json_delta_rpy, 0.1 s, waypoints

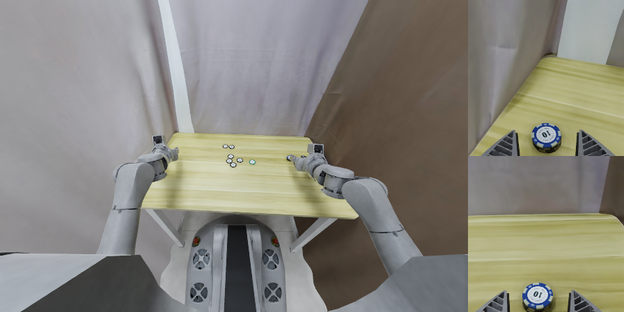R 427 -323 78, 86 -10 -50, -11 -99 1, 51. L 469 369 81, 83 26 -50, 30 -96 0, 51. Base. Camera -110 25 571, 74 -1 -68, 0 -100 1

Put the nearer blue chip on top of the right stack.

{"right": {"position": {"x": -3.2, "y": 0.5, "z": 0.9}, "rotation": {"roll": 0.4, "pitch": 0.4, "yaw": -0.1}, "grip": 0.43}, "left": {"position": {"x": -0.3, "y": 0.7, "z": 0.6}}, "base": {"forward": -0.1, "left": 0.0, "turn_left": 0.1}}
